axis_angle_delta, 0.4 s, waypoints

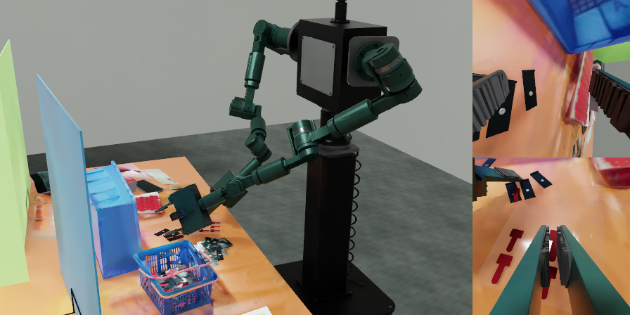R 436 -34 50, 74 -5 -67, -8 -100 -1, 8. L 602 5 56, 68 -51 -52, 24 -51 82, 80. Camera 932 1682 911, -31 -89 -34, -94 34 0

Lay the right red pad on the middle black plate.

right position: 0.1 0.0 0.9; rotation: -0.25 -0.90 0.35 0.7; gripper: 0.6
left position: 0.8 0.2 0.2; rotation: -0.45 0.24 0.86 4.6
